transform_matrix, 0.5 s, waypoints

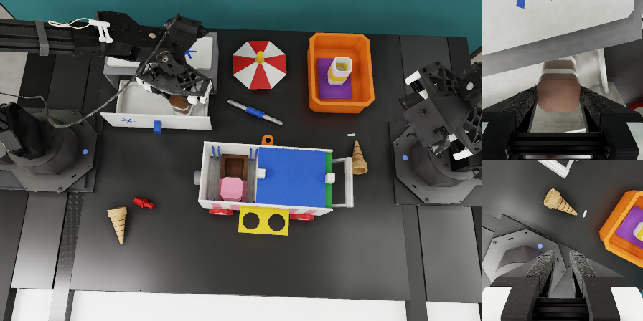R 0 -296 232, 0 17 -98, 86 50 9, 17. L 116 157 76, 0 0 -100, -27 -96 0, 43. Camera -219 13 791, 26 0 -97, 3 -100 1
right matrix: -0.503 0.864 -0.002 0.000 0.851 0.495 0.174 -0.296 0.152 0.086 -0.985 0.232; gripper: 0.017
left matrix: 0.961 -0.275 0.000 0.116 -0.275 -0.961 0.001 0.157 0.000 -0.001 -1.000 0.076; gripper: 0.043

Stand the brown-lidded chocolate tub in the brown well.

right matrix: -0.513 0.859 -0.003 0.000 0.845 0.505 0.173 -0.295 0.150 0.086 -0.985 0.232
left matrix: 0.963 -0.268 0.010 0.114 -0.268 -0.964 0.001 0.158 0.009 -0.004 -1.000 0.104; gripper: 0.000
